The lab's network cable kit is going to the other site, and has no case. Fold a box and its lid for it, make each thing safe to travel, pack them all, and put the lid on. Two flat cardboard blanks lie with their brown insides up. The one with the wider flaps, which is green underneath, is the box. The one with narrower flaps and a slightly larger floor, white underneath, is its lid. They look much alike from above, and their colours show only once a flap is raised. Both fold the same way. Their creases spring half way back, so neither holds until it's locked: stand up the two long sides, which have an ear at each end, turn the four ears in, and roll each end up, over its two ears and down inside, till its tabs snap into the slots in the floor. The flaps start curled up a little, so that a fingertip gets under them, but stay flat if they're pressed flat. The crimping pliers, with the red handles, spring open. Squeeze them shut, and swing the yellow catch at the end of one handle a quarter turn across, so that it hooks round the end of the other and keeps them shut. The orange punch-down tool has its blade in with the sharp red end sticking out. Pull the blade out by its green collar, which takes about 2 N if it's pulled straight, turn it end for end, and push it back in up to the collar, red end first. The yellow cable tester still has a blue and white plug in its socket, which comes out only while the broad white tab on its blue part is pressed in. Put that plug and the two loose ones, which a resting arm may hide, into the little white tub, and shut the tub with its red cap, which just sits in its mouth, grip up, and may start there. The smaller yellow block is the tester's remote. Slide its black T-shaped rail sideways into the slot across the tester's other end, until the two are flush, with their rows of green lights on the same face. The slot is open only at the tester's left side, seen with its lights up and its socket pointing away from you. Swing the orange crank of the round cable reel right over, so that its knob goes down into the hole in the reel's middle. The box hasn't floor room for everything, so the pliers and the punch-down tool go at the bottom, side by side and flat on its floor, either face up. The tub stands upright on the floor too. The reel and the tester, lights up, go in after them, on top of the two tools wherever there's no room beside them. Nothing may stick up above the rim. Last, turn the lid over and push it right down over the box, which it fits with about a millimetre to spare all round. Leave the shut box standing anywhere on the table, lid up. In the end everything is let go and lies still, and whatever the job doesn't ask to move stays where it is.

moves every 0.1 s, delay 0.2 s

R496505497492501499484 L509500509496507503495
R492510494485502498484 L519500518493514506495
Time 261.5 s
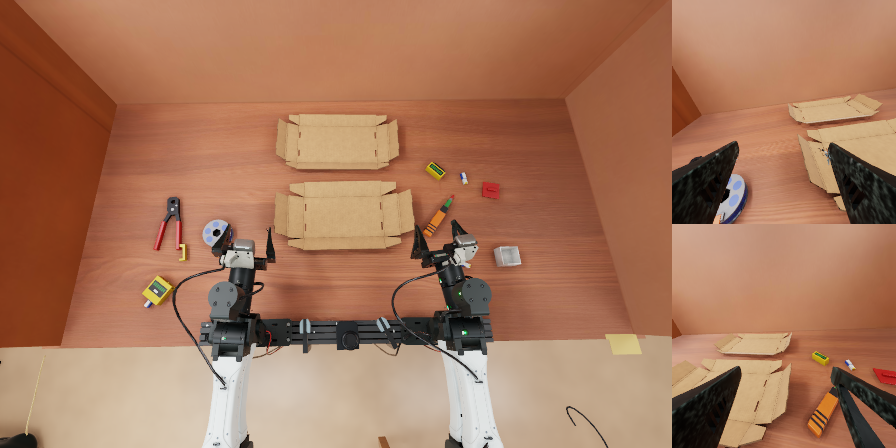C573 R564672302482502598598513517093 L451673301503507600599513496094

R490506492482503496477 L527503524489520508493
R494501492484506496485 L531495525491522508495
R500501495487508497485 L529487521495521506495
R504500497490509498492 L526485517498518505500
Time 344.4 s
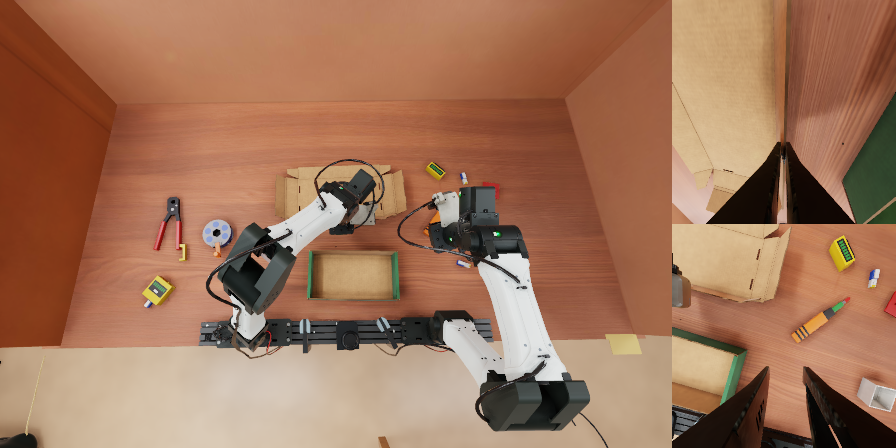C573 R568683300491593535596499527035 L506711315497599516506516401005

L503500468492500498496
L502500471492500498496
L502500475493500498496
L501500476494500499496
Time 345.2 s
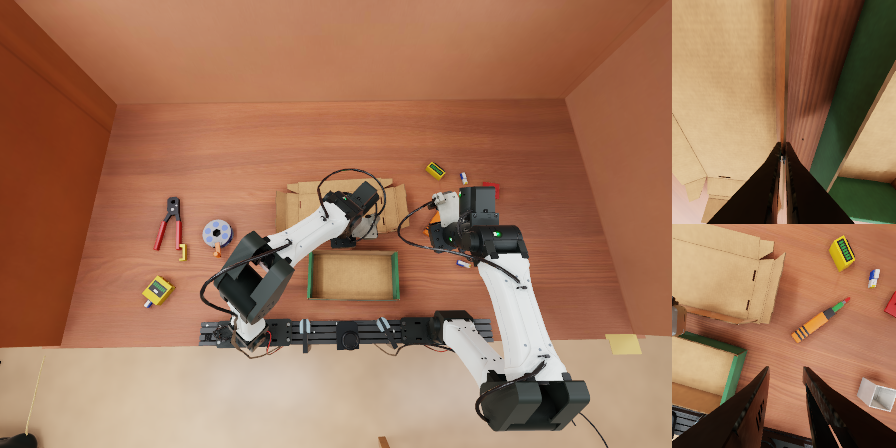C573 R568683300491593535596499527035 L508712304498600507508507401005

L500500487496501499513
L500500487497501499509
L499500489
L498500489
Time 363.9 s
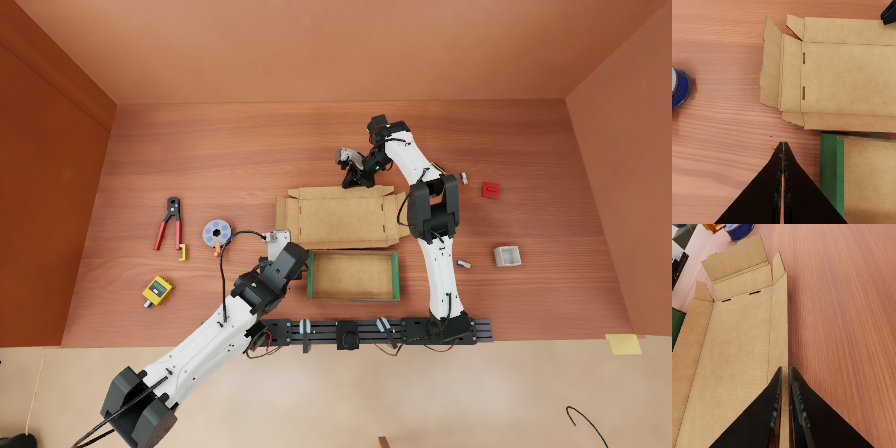C573 R509713344433570475499533594008 L469703289497584555600499508000

R498497494499500501493
R498500496499500501493
R498502495504500499493
R498502494510499498493
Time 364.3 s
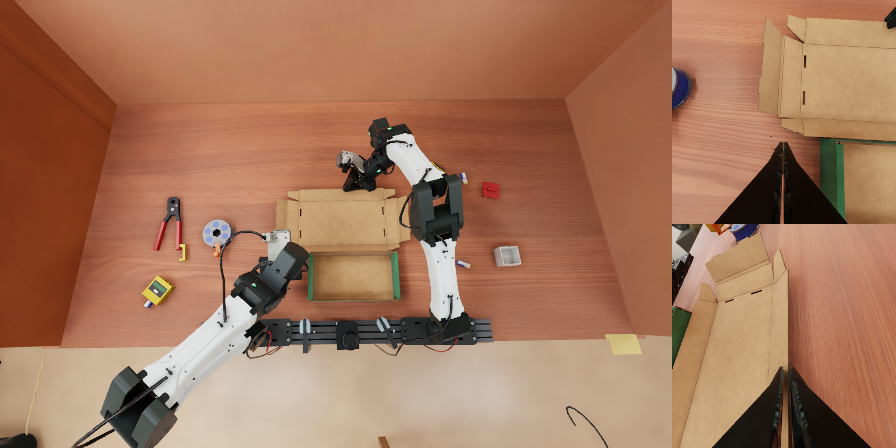C573 R510711342433569475499534594007 L469703289497584555600499508000

R499499493514499498493
R498498491515499498493
R499501490512499498493
R499503490511500498493
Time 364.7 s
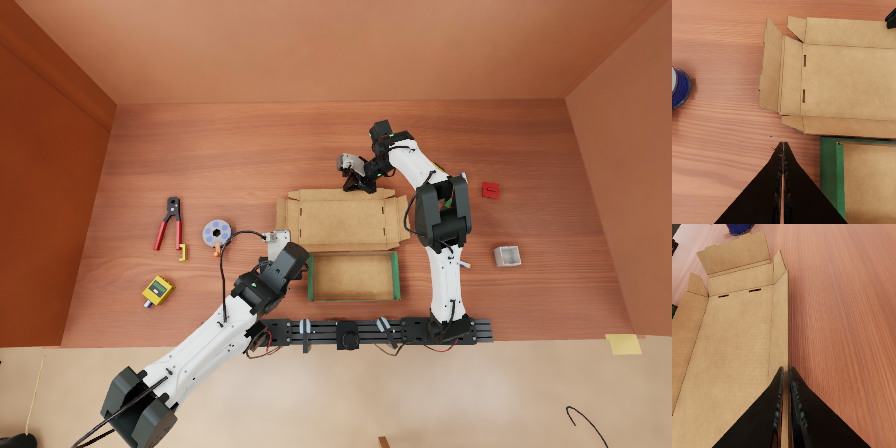C573 R510711342432572485499520598007 L469703289497584555600499508000

R499505491510500498493
R499505490510500498493
R499505493505500499493
R499506495
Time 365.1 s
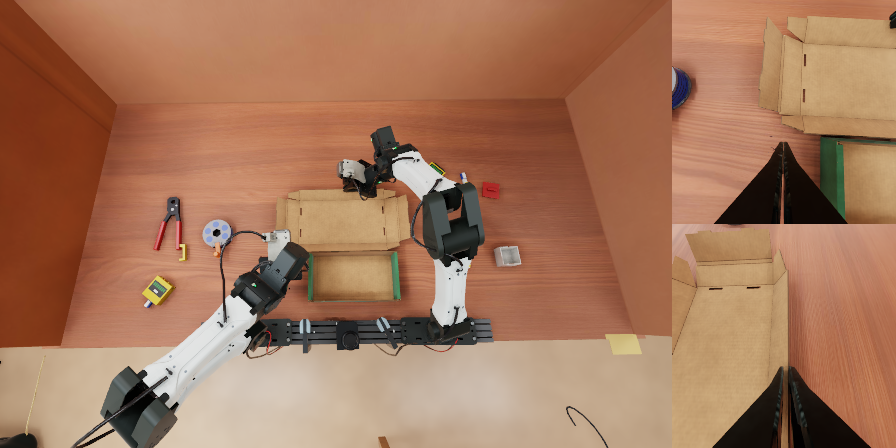C573 R510710341432573499499501600007 L469703289497584555600499508000

R499507497
R499507497
R499507497
R499507497
R499507497
R499507497
R499507497
R499506497
R499506497
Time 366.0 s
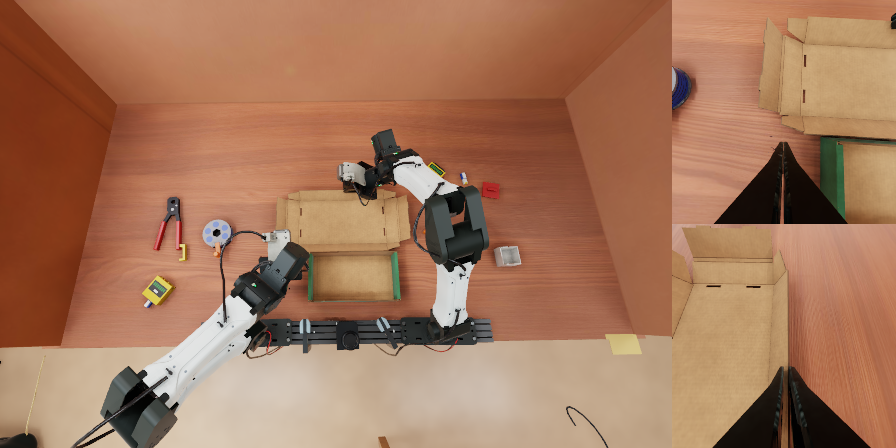C573 R510710340432573500499499600006 L469703289497584555600499508000

R499506498
R499506498
R499506498
R499506498
R499506498
R499506498
R499506498
R500505498
R500505499
R501505499
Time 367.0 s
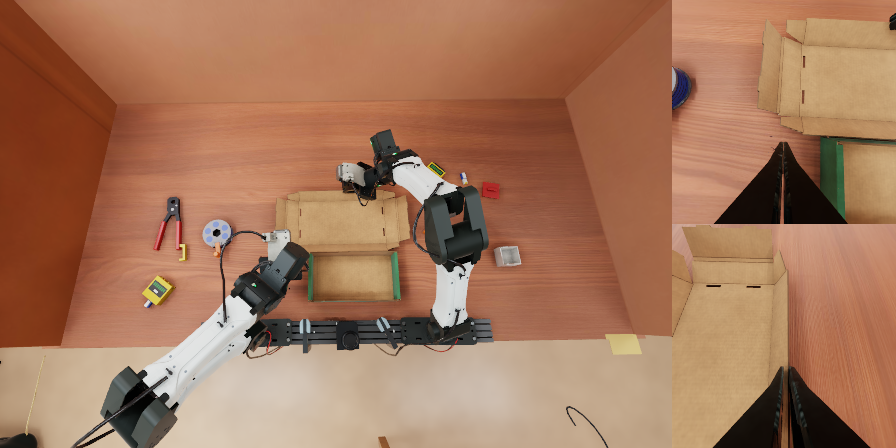C573 R510710340432573500499499600006 L469703289497584555600499508000

R501505499
R501505499
R501505499
R500501498507500499494
R499497498516500499494
R500495497521500499494
R502495497522499498494
R504496498522500498494
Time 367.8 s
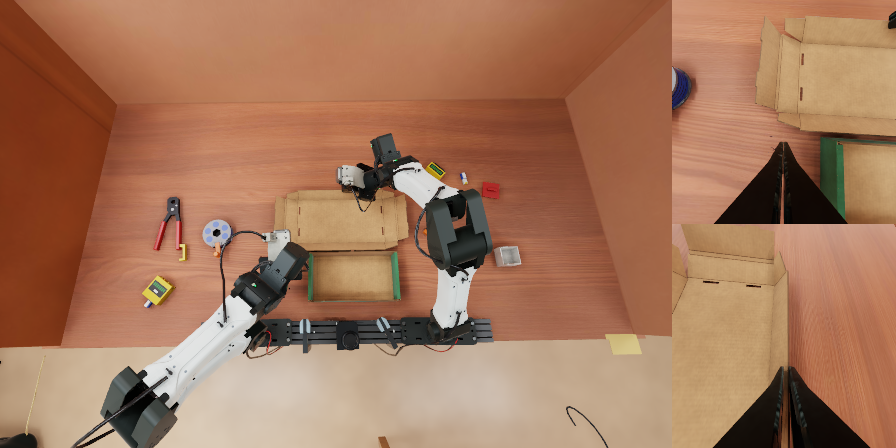C573 R509709340431572509499487599006 L469703289497584555600499508000

R504496499523500498494
R505496498523500498494
R505497497523500497494
R505497495523500497494
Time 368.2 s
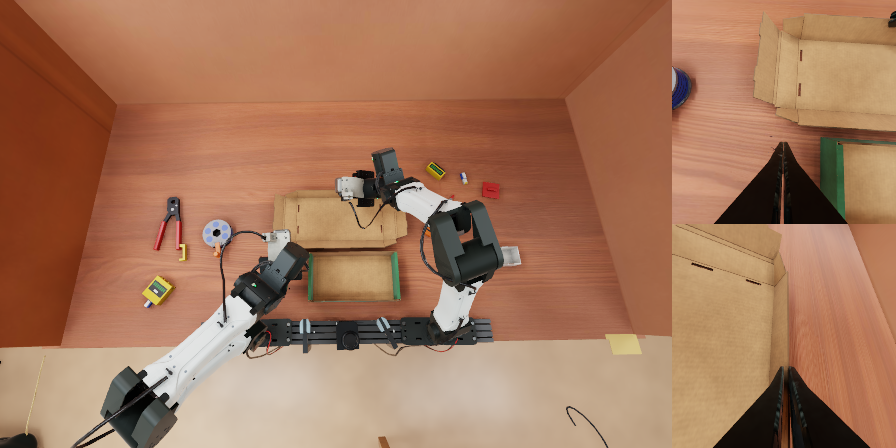C573 R508709340430566527500462593006 L469703289497584555600499508000

R505497494523500497494
R507488497515501498518
R508479500508501498518
R506480505500501499515
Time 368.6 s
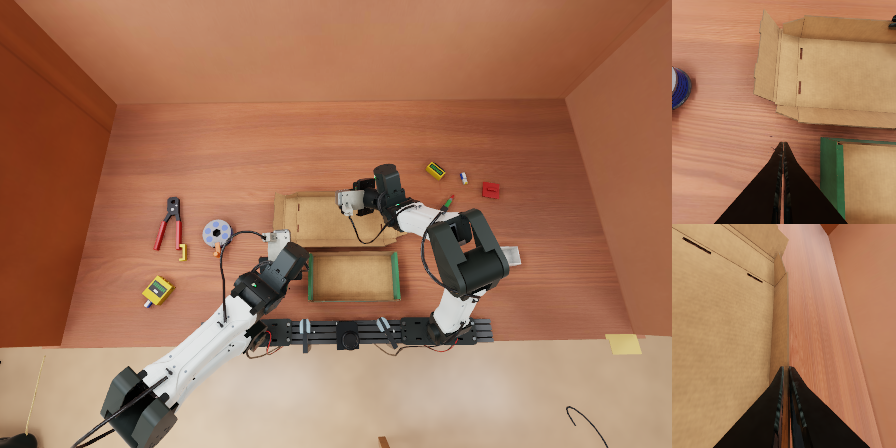C573 R509708338430557543500439580010 L469703289497584555600499508000

R504484508495500500500
R501487514492500502500
R498485518492500504500
R499489517486501504500
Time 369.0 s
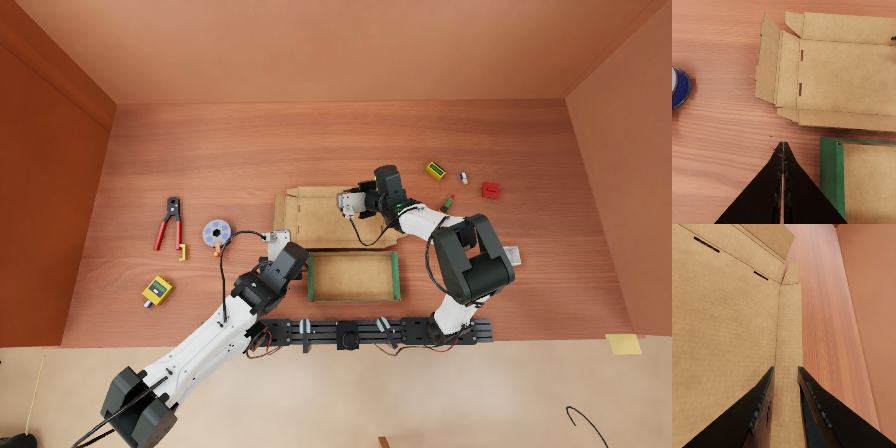C573 R510707336432563539498445584024 L469703289497584555600499508000

R500494514480501503500
R499492515479501504507
R498489517479501505507
R498490516479501505506
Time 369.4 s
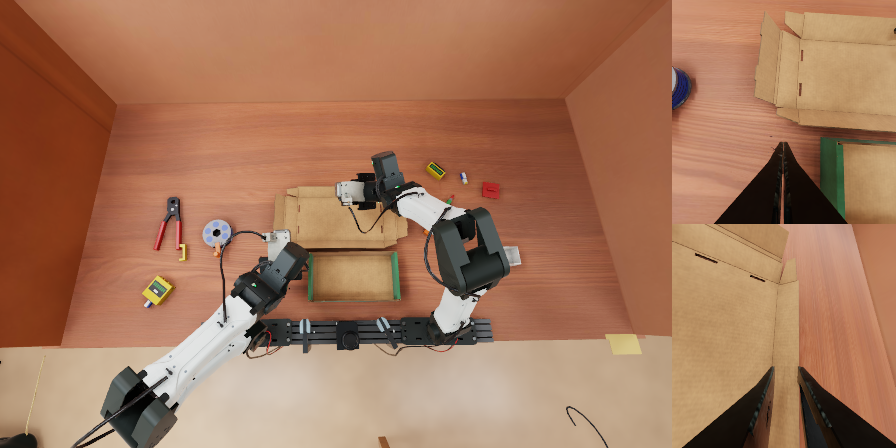C573 R510707339434571525497465594027 L469703289497584555600499508000

R498490516479501505500
R498491516478501506505
R498490516479501506500
R498490517479500506500
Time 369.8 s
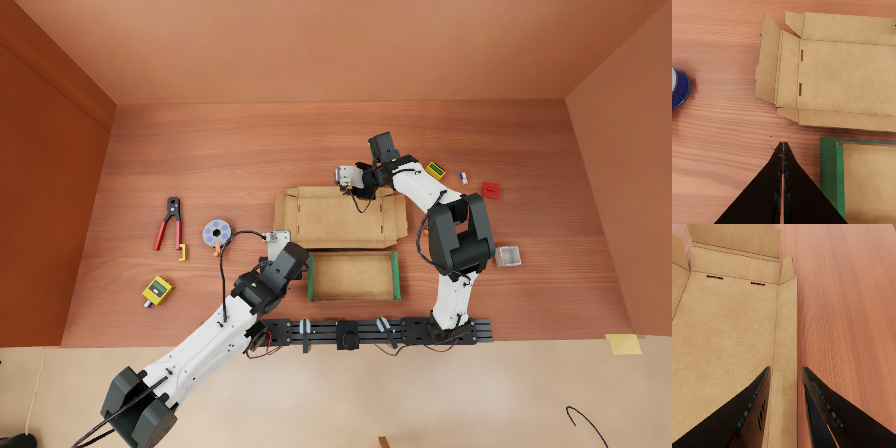C573 R509707341435576507498489599034 L469703289497584555600499508000

R498490516480500506500
R498491517481500506505
R498492516481500506505
R498493513489500506500
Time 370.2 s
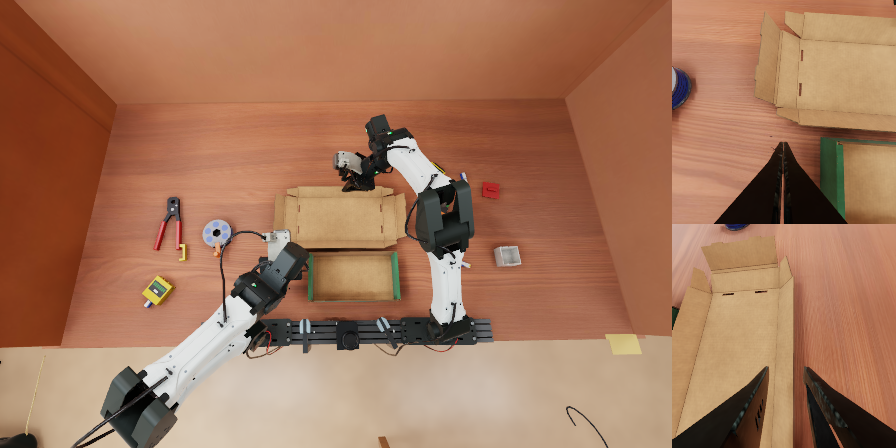C573 R509706343437575483499521598038 L469703289497584555600499508000

R498494510498501506500
R499491506501501505500
R500490505501501505500
R500490505501501505500
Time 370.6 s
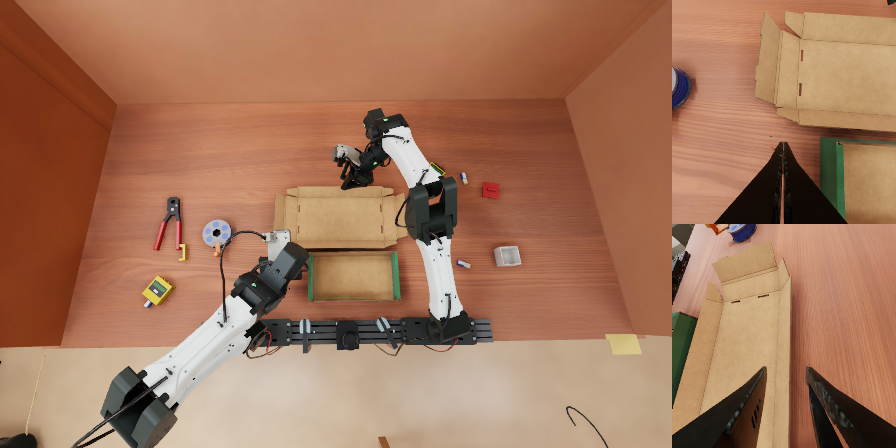C573 R508707345436573475499532595040 L469703289497584555600499508000

R500490505501501505500
R500490505501501505500
R501490505501501505500
R501491505501501504500
R502492505502501503500
R502492506502501503500
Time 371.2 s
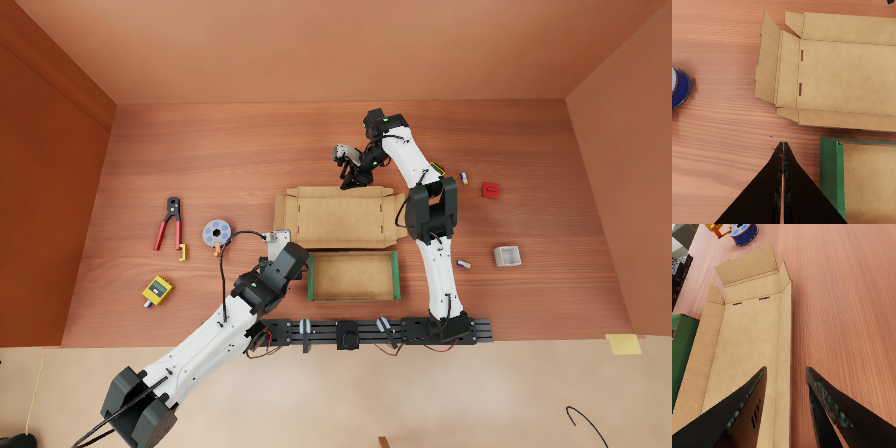C573 R507706345435572475498532595040 L469703289497584555600499508000

R502492505501501503500
R502492505501501503500
R502492506502501503500
R502493506502501503500
R502493505501501503500
R502493505501501503500
R502493505501501503500
R504501503498503504495
R506507502496504504495
R508512499493505504500
R508512499493505504500
R505510496495505504493
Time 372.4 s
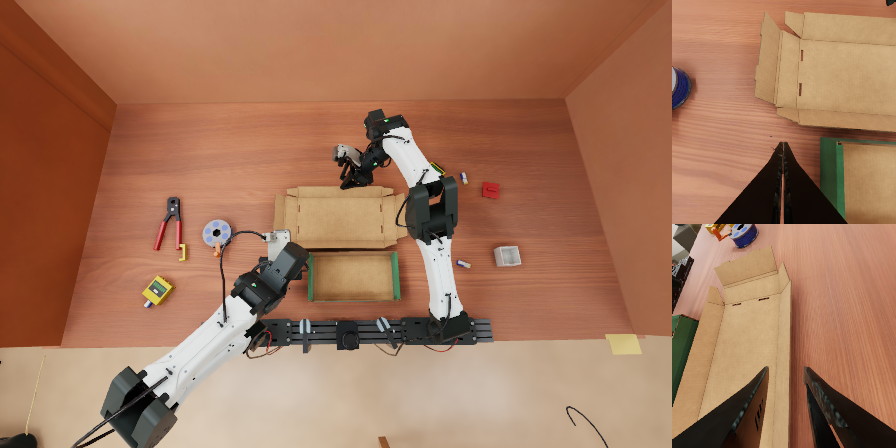C573 R508707345434571474499533594036 L469703289497584555600499508000

R502508493496504503493
R501501491497503502500
R499489496500502503500
R498486499502501502500
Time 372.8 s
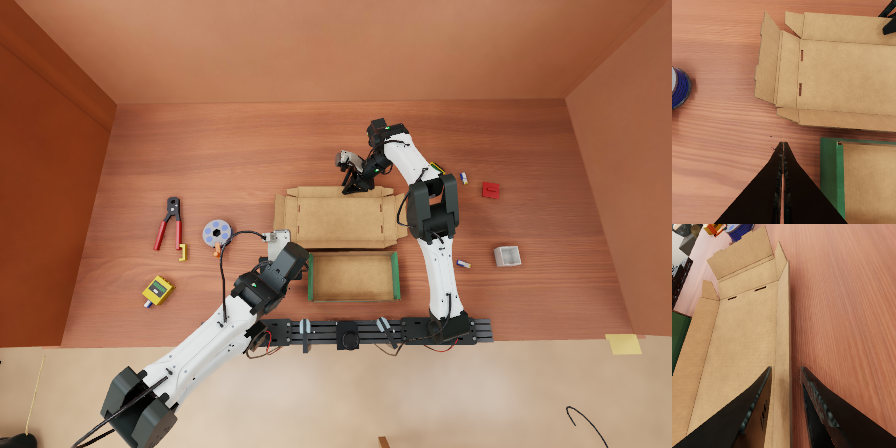C573 R509715342433569472501539592030 L469703289497584555600499508000

R498489500
R499491500502500500500
R500490500
R500490501
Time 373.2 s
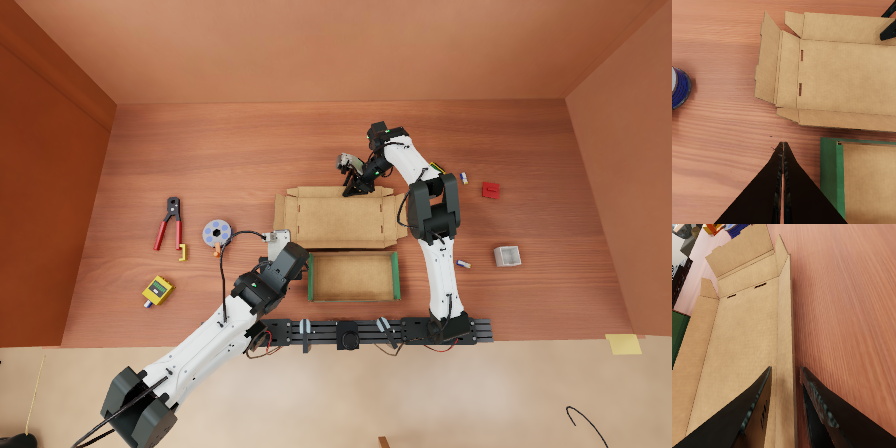C573 R509715342432568473502539592030 L469703289497584555600499508000

R500490501
R499490502
R499490502
R499490502
R499490502
R499490502
R499490502
R499491502
R499491502
R499492501
R499493501
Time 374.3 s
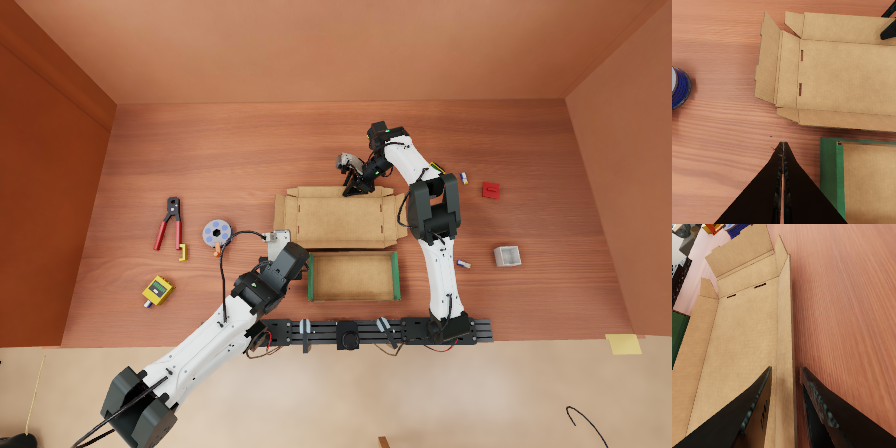C573 R509715342433569473502538592030 L469703289497584555600499508000

R499494501
R499495500
R499494501
R499495500
R499495500
R499495500
R499495500
R499495500
R499495500
R499495500
R499493505501501502490
R499491509502501504490
R499494509502501504485
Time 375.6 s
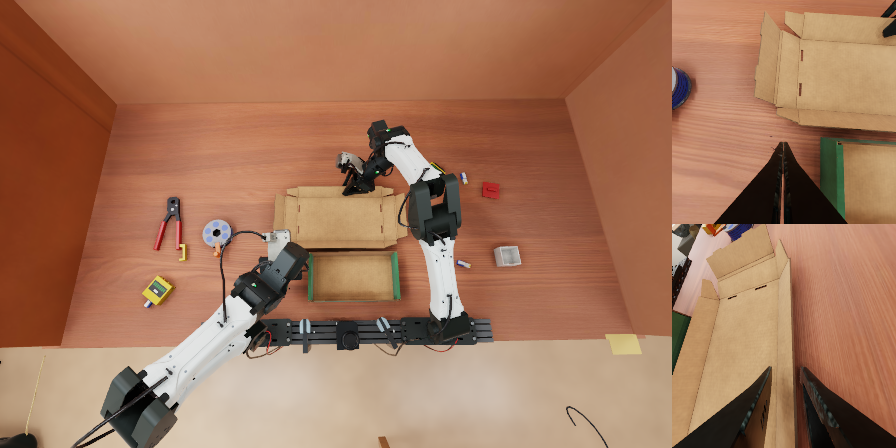C573 R509714342432569474502537593027 L469703289497584555600499508000

R500498507501500504489
R501497501500500503491
R501495497499500503500
R501496496499500503493
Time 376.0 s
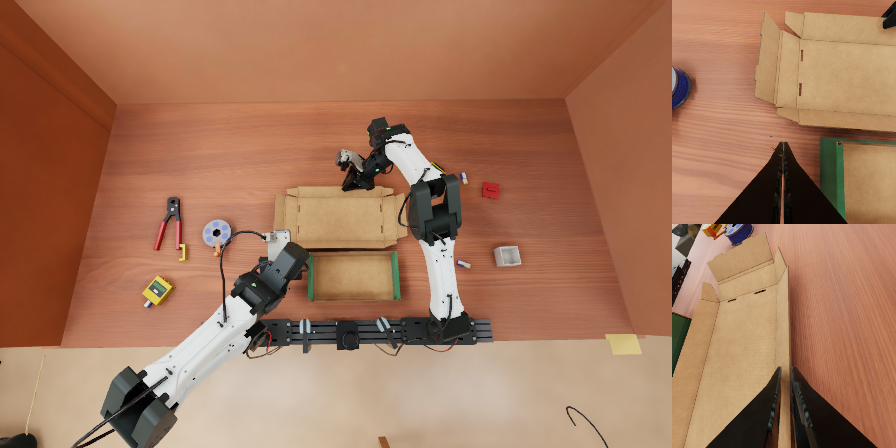C573 R509712343432569475502535594009 L469703289497584555600499508000

R502496497499500503493
R502498498499500502494
R502499499499500502494
R502499499499500502495
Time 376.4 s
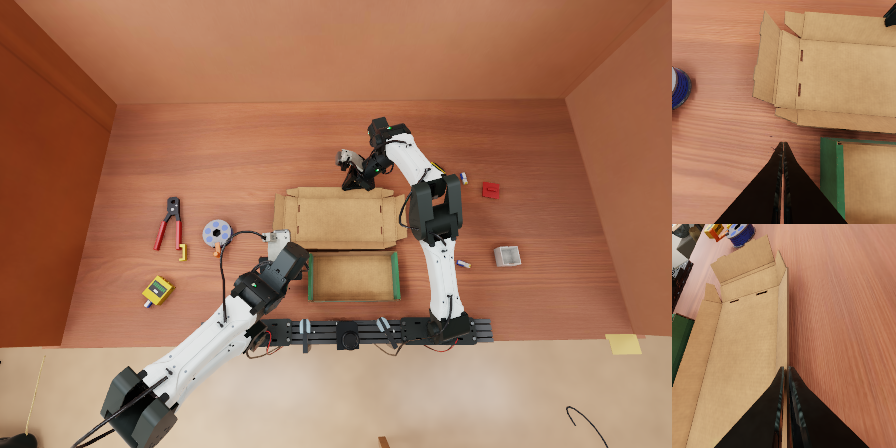C573 R509711343432569475502536593006 L469703289497584555600499508000

R501500496505500501495
R500500493509500500495
R501500492508500499495
R500502490508499498495
R501505490511500498495
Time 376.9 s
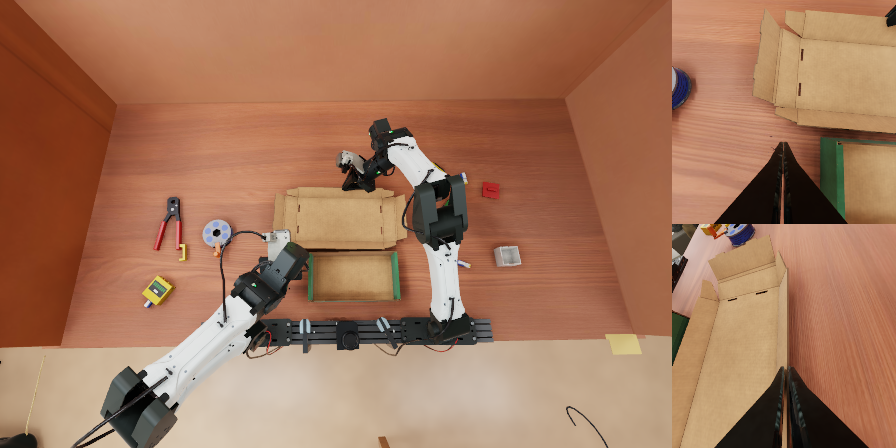C573 R509710342431570480502529596005 L469703289497584555600499508000

R501506491513500498495
R502504491513500498495
R502506492512500498495
R503507492512500498495
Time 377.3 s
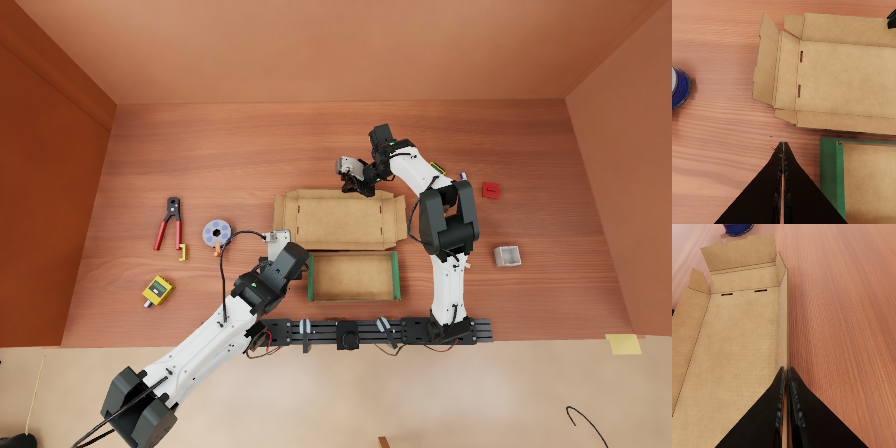C573 R509710340431572492501513599005 L469703289497584555600499508000

R503507494507500498495
R503507495503500498495
R502508497
R502508497
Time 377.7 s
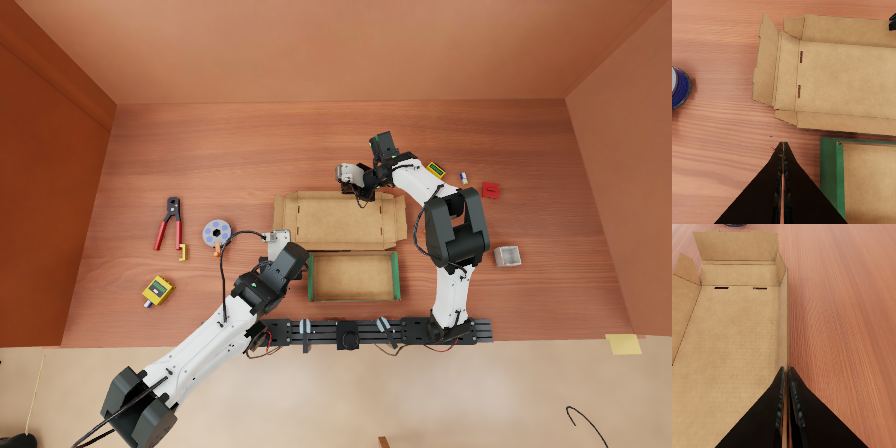C573 R509709339431572501501499600005 L469703289497584555600499508000

R502507498
R502507498
R502507498
R502507498
R502507498
R502507498
R502507498
R502507498
R502507498
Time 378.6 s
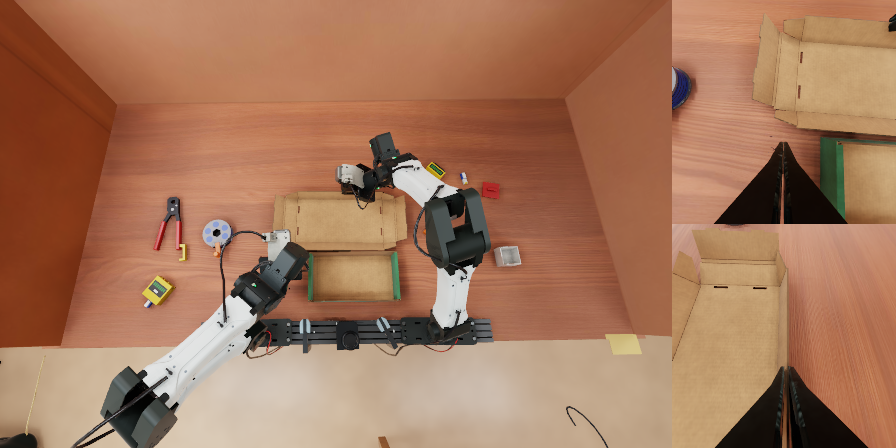C573 R509710339431573502501499600005 L469703289497584555600499508000

R502506498
R502507498
R501504499 L506498513497500500500
R501502500500500500495 L512497527493500499500
R500500500 L517494535491500498500
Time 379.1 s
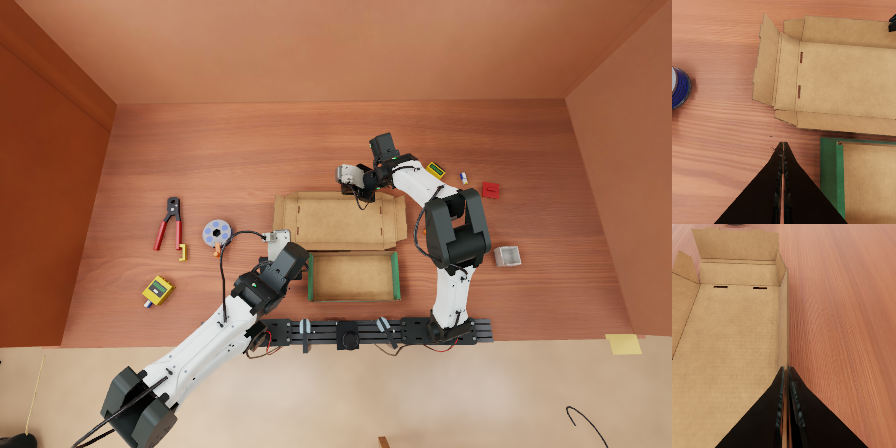C573 R509710339431572502501498600005 L469704290496584554600499508000

L523495538488503497500
L526495539487504496500
L523497533488505497500
L518506531491505497500
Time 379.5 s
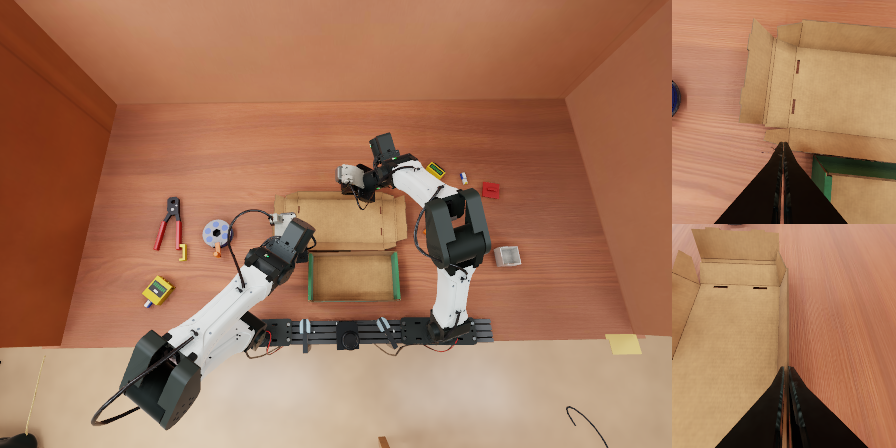C573 R509710339431572502501498600005 L472704300494589544599501511000

L515514532494505497500
L511513525496504497500
L509516522498504498500
L508518523499503498500
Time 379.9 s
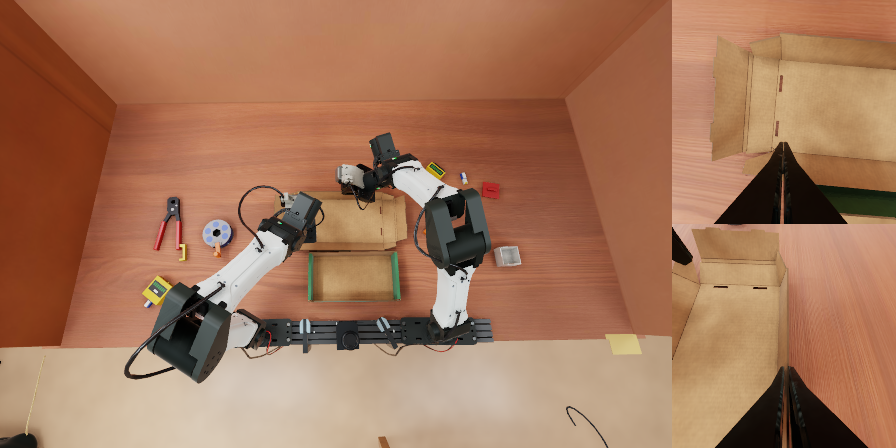C573 R509709339431572502501498600005 L477708310496594535600501508000

L506521518499503499500
L504521509498503499500
L504517505
L501520501
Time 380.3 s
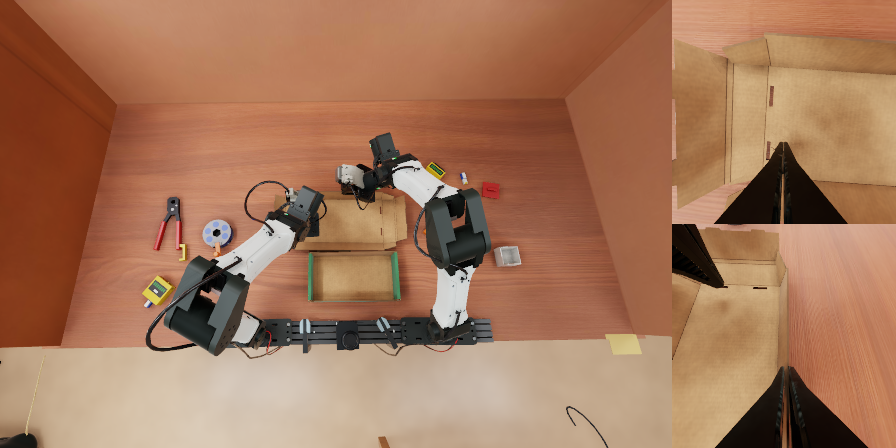C573 R509709339431572502501498600005 L479714315498594535600500506000

L499518497497501500500
L497514494496501501500
L498509495497501501500
L498508497
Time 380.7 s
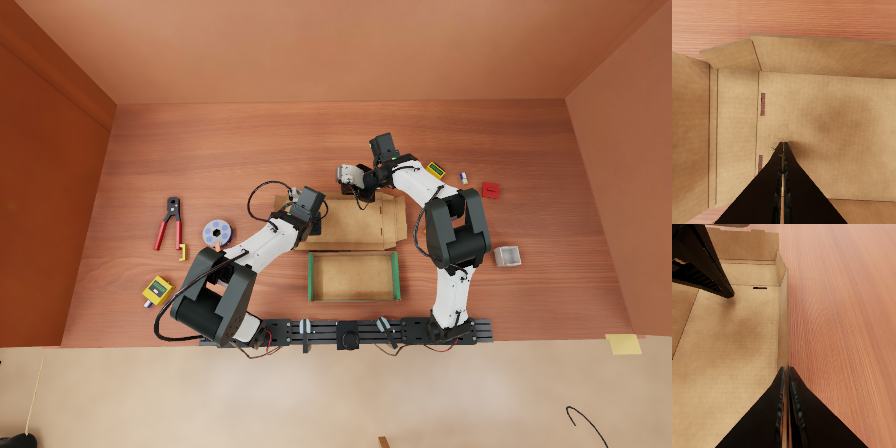C573 R509709339431572502501498600005 L480717317499593536600499505000

R500502498500501499514 L498508497
R499503496499501498500 L498508496497501500500
R499503495499501498500 L498508496497501500500
R497499496499501499492 L498508496497501500500
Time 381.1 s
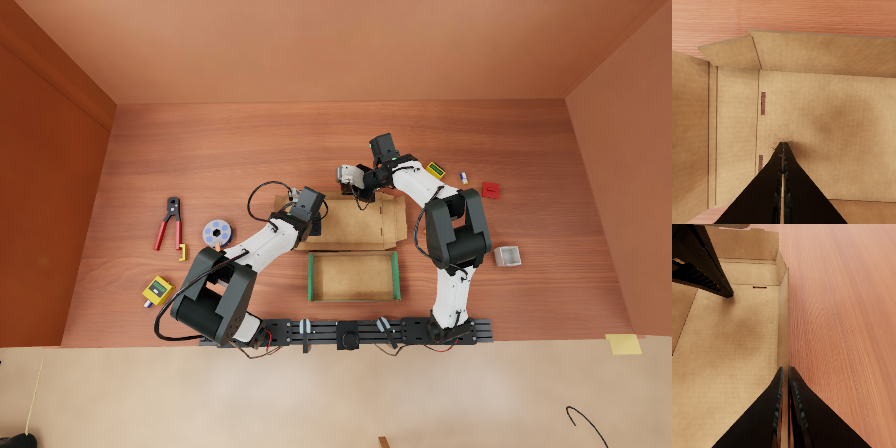C573 R509710338432573503502498600012 L480717317499593536600499505000

R498498495499501500492 L498508496497501500500
R497496495499501501495 L498508496497501500500
R497500496 L499506497
R497503497 L499505498
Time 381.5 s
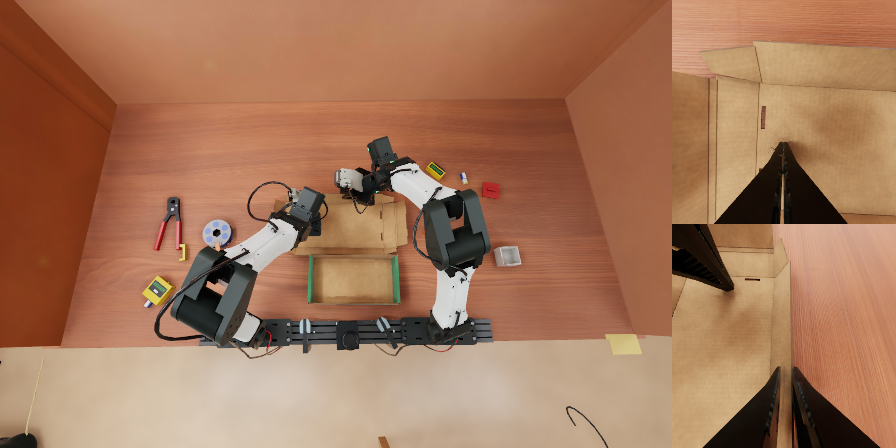C573 R509712337434575502502499600012 L480718316499593536600499505000

R497506497 L499505498
R497509497497501501500 L499505498
R497506498497500502500 L499505498
R497503499498500503500 L499505498
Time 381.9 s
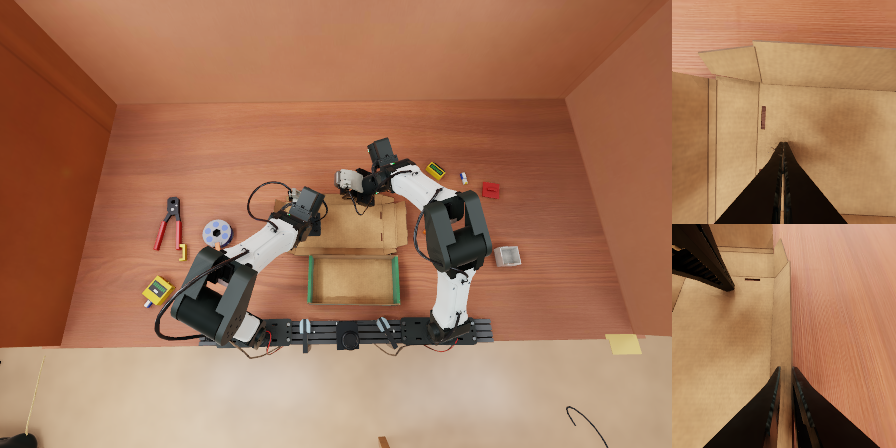C573 R509712337434575504503497600012 L480718316499593535600499504000

R497502499498500503500 L499505497
R497503499498500503500 L499505498
R497503499497500503500 L499505498
R497503499497500503500 L499505497
R497503499498500503500 L499505497
R497503499498500503500 L499505498
R497503498497500503500 L499505497
R497503498497500503500 L499505497
R497503498497500503500 L499505497
R497503498497500503500 L499505497
R497503498497500503500 L499505497
R498503498497500503500 L499505497
R498503498498499502500 L499505497
R498503498498499502500 L499505497
R498503498 L499505497
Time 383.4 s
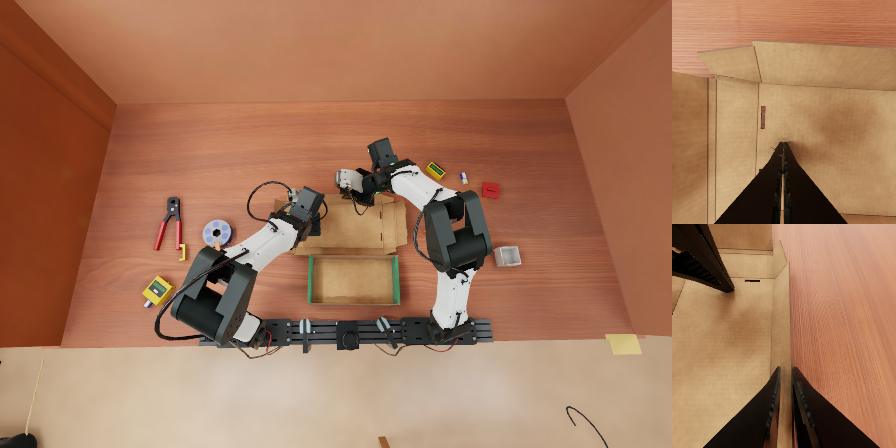C573 R509712337434575504503497600012 L480718317499594535600499504000

R498503498 L499505497
R499502500491500502504 L499505497
R500500501483500503500 L499505497
R499500503479500503500 L499505497
R499499504479500504500 L499505497
R500499504479500504500 L500505497
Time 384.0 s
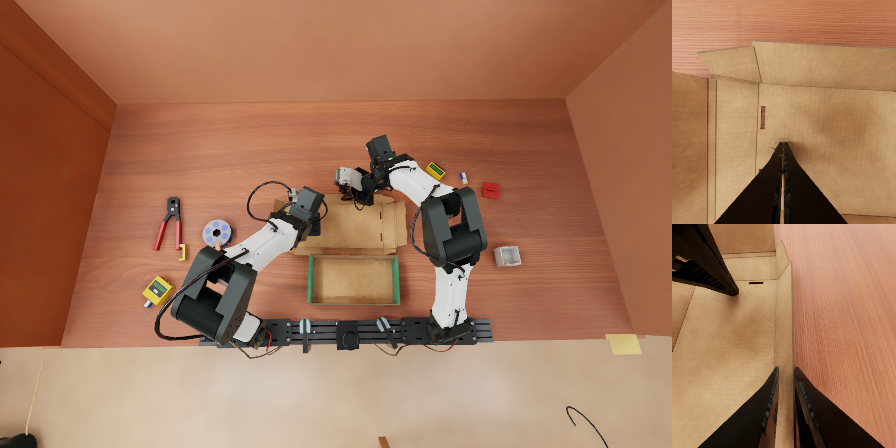C573 R508712336434575495503509600015 L480718317499594535600499504000

R500499504479500504500 L499505497
R500499505480500504500 L499505497
R500500505481499504500 L499505497
R500500506490499504500 L500505497
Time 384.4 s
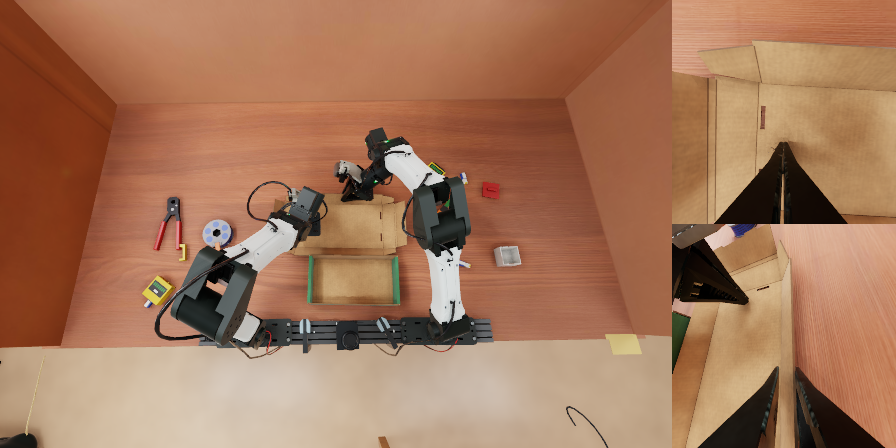C573 R508713335433569472504542591015 L480718317499594535600500504000

R500500507498499503500 L500505497
R502496507502499502500 L499505497
R502494507503500502500 L499505497
R503496506503500502500 L500505497
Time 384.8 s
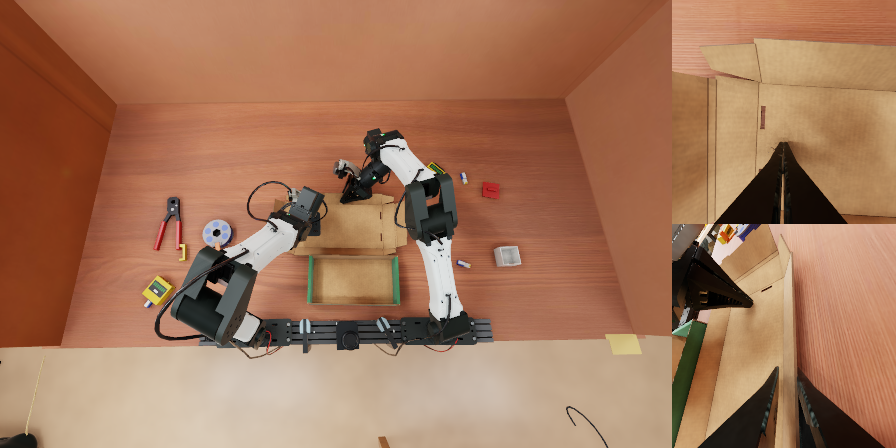C573 R508715335433564464503552586015 L480718317499594535600500504000

R503496505 L499505497
R503496504 L499505497
R503496504 L500505497
R503496504 L499505497
R503496504 L500505497
R503496504 L500505497
R503496504 L499505497
R503496504 L499505497
R502497503 L499505497
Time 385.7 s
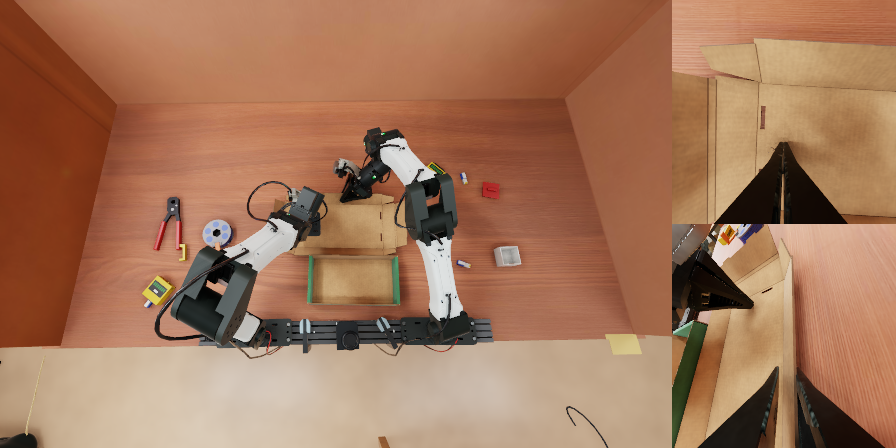C573 R508714335432564464503551586015 L480718317499594535600500504000

R501497503 L499505497
R500498502 L500505497
R500498502 L500505497
R500498502 L499505497
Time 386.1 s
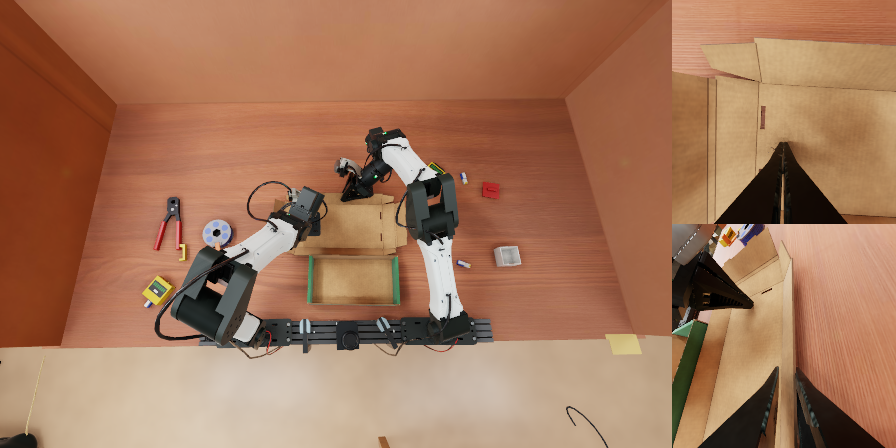C573 R508714335432564464502551586015 L480718317499594535600500504000

R500497502 L499505497
R500498502 L500505497
R500498502 L499505497
R500498502 L499505497
R500497502 L500505497
R500497502 L499505497
R500498502501500499484 L499505497
R500498503501500500484 L499505497
R500498502 L499505497
R500499503 L499505497
R500500503 L499505497
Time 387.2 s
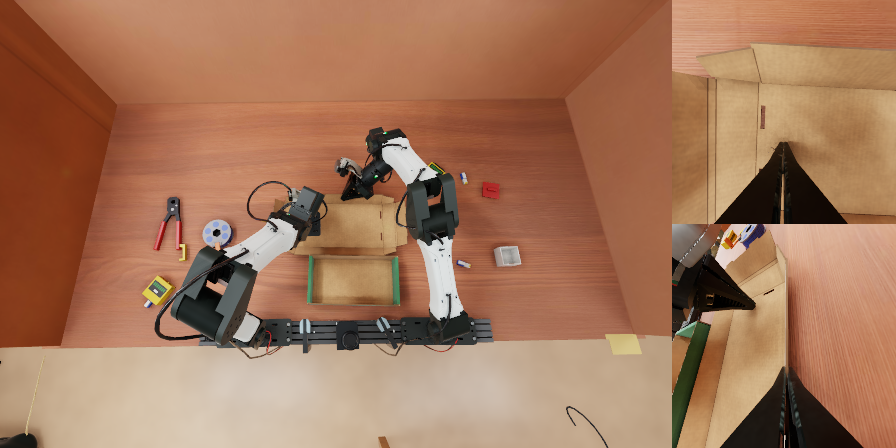C573 R508714335431563464502552586002 L480718317499593536600499504000

R500499503 L499505497
R501499503 L499505497
R500500503 L499505497
R500499503 L499505497
R501499503 L499505497
R500499503 L499505497
R500499503 L499505497
R501500503 L499505497
R500499503 L499505497
R500499503 L499505497
R500499503 L499505497
R500499503 L499505497
R500499503 L499505497
R501499503 L499505497
R500499502 L499505497
R500500502 L499505496
L499505496
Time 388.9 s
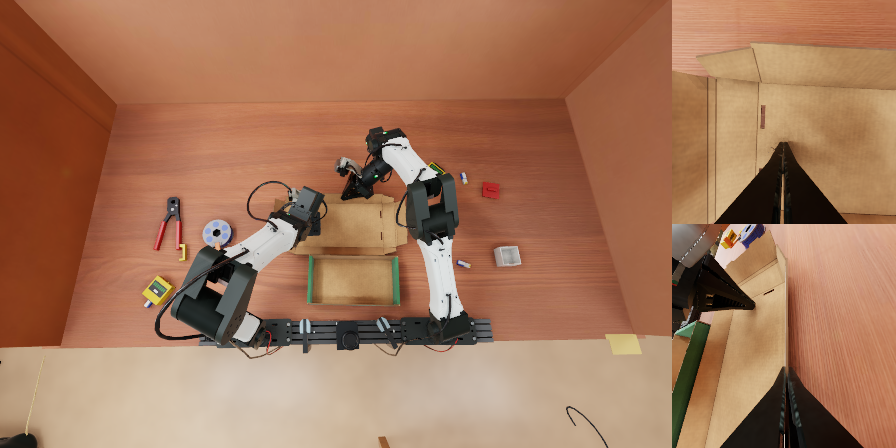C573 R508713335431563464502551586002 L480718317499593536600499504000

L499505496
L499505496
L499505496
L499505497
L499505496
L499505496
L499505496
L499505496
L497493493498499501500
R500500499 L496481491499498501500
L496468492
L498457497504496499500
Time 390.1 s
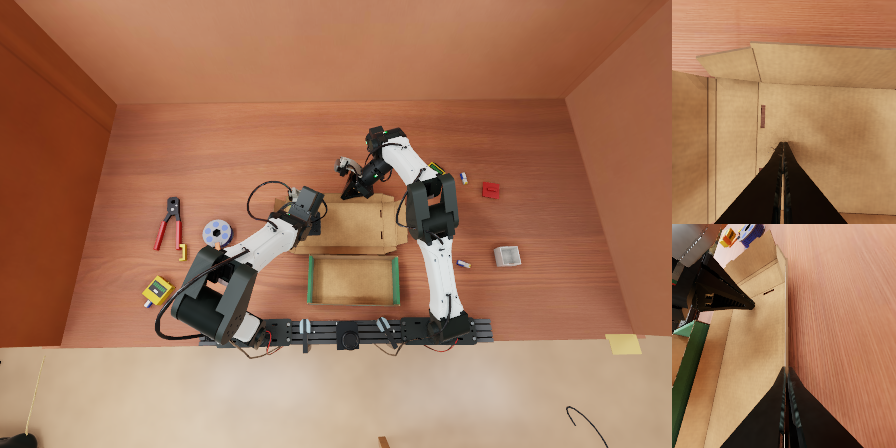C573 R508713336432564465502550586002 L479718316499594535600500504000

R500501498504500500498 L497456495512496497500
R500501499510499499498 L495459491518497496500
R502501494511499497498 L489469480517497498500
R503501494513498497498 L486480472515497500500
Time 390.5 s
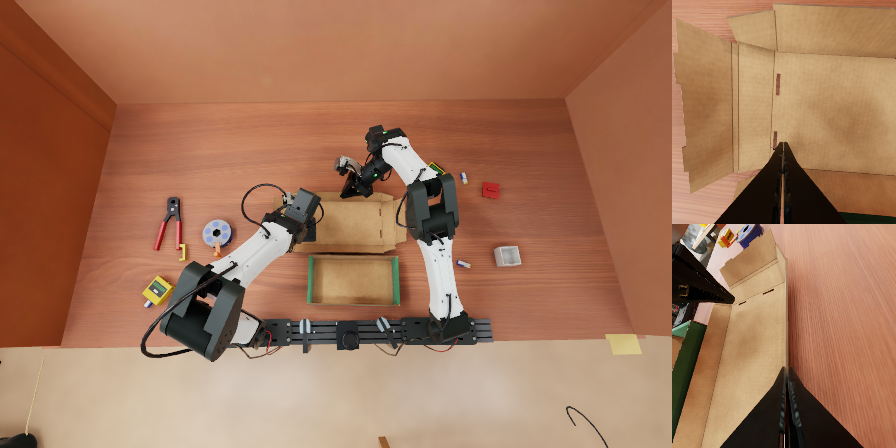C573 R508713337431565469503545589002 L475711308497594533600501506000

R503501493514497496498 L486484471515497500500
R503501492514497496498 L485485472516497500500
R502501491509497496498 L491484487513497500500
R502501490508497497498 L492485489512497500500
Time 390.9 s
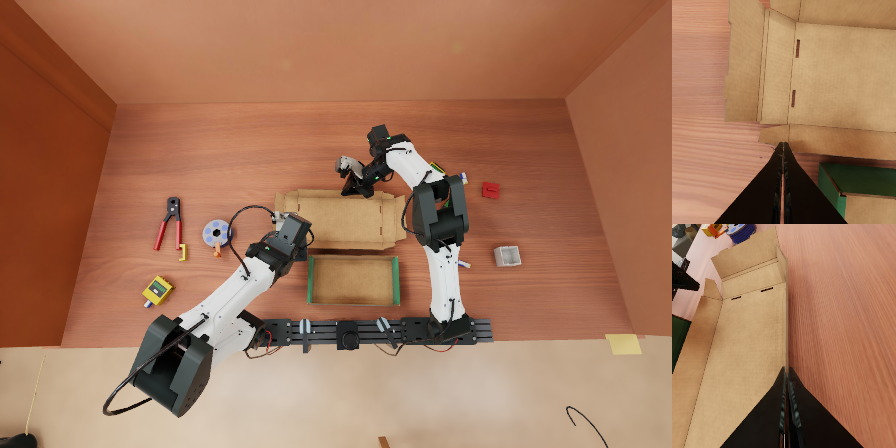C573 R508713339431569479503531595002 L471709297497591540600501506000

R502501491508497497498 L491488487511497500500
R502501491509497497498 L490489483511498500500
R502501491508496497498 L491488488511497500500
R502501491507496497498 L493489492509497500500
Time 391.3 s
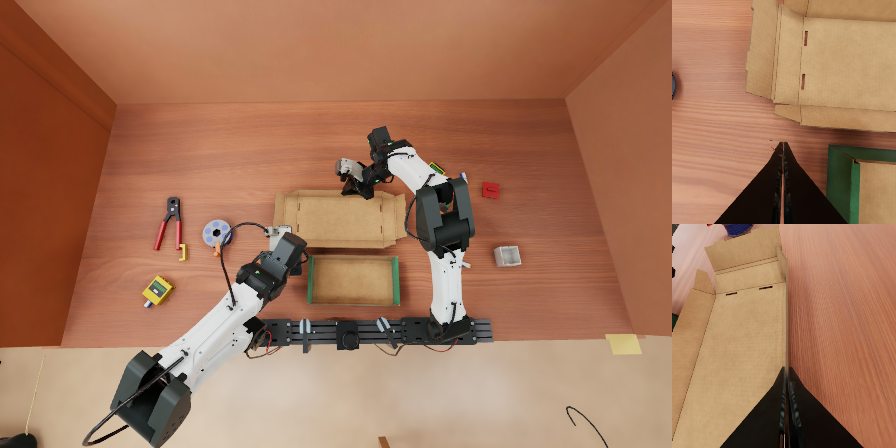C573 R508713339431571486502521598002 L468708290497588548600501506000

R501501491506497497498 L494489495509497500500
R501501491505497497498 L495490496508497499500
R501501491503497497498 L496490499507497499500
R502501492507497497498 L501490502506499499500
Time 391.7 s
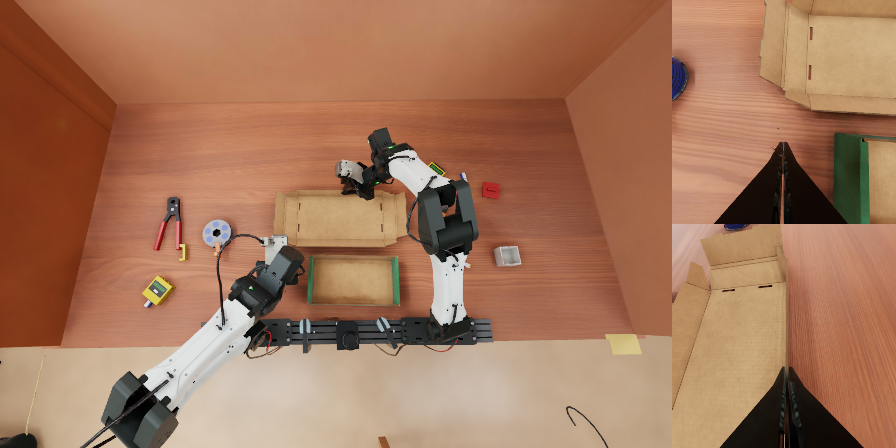C573 R509713340431572490501515599002 L466708286496586552600501506000

R502501493512497497498 L505489504504501499500
R502501493515497497498 L507489505504502498500
R502500491509497497498 L507489505504501498500
R502500490503498498498 L507488505504501498500
